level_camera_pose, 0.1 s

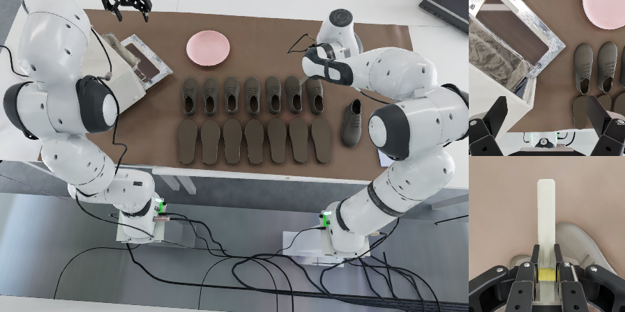R 339 991 746, 6 97 22, 73 11 -67, 18. L -343 753 758, 3 100 -8, 100 -3 -7, 88. Camera 1085, 0 94 33, 100 0 0
R585748437506597522573511433018 L414688440503600492600497493088

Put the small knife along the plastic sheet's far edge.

R594748426509597522568510427000
